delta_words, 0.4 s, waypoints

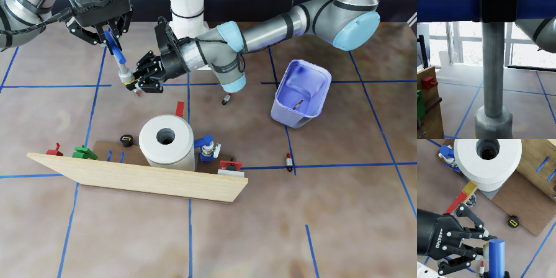R -201 387 408, -1 100 3, -84 1 -54, 17. L -200 520 414, -91 35 -22, -24 1 97, 26. Camera 817, 3 91 42, 100 -4 0

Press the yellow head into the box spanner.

R up 4 near 1 tipaway 0 close 16 L left 1 up 2 tipaway 0 close 26
